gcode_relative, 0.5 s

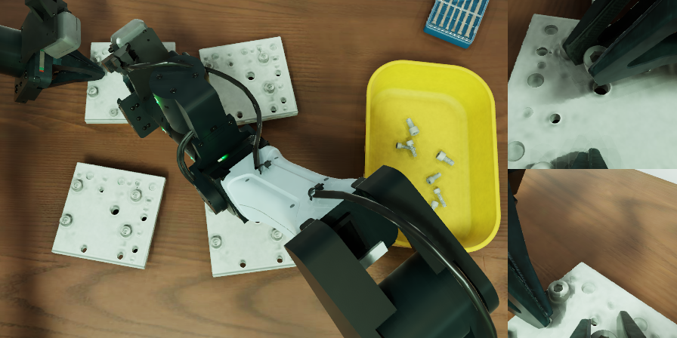R 487 151 71, 68 62 -38, 67 -75 -2, 12. L 484 205 48, 6 -81 -59, -99 -11 5, 0. Camera 142 4 712, 30 -2 -95, 0 -100 2

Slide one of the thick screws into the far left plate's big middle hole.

T1 G91 G1 X-0.5 Y-0.1 Z1.0 A0.0 B-0.1 C-0.2 S7.2
